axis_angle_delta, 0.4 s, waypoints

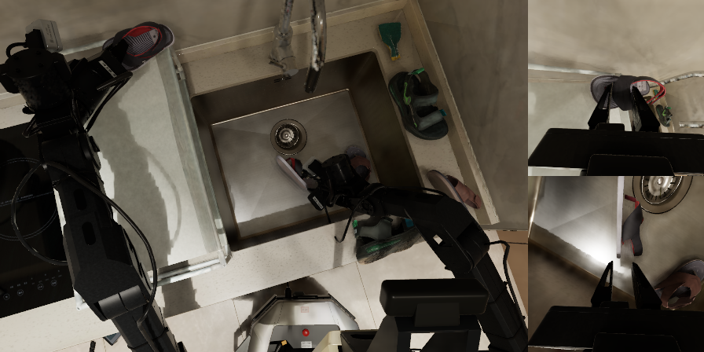R 405 19 84, 26 32 -91, 68 -73 -6, 28. L 604 422 482, 87 -26 -42, 1 -84 55, 29. Camera 295 194 1054, 14 -3 -99, -2 -100 3

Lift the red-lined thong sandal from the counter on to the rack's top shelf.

right position: 0.2 1.1 -2.3; rotation: 0.57 0.19 0.79 0.4
left position: 0.8 0.8 -1.3; rotation: -0.12 -0.92 -0.38 1.3; gripper: 0.0
